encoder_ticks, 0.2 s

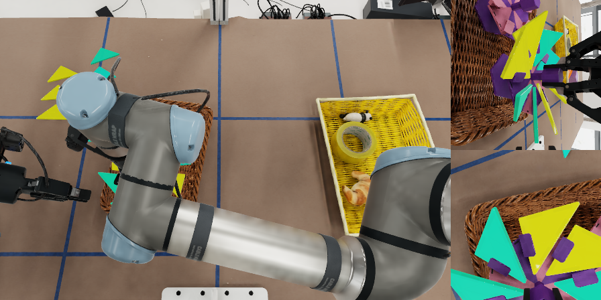R joints 23 -18 70 -100 105 4, 389 162 163, 0 -1 -100, 93 -36 0, 27. L joints -39 -93 -91 -195 -130 -98, 320 281 190, -8 -85 -51, -6 -51 86, 30. Camera 189 -19 812, 35 -1 -94, -1 -100 1
2308,1842,2848,906,3242,2099,27,1606,987,1012,-174,569,928,30

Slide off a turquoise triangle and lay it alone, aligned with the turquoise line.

2306,1844,2840,915,3241,2097,0,1618,983,1008,-160,580,937,30
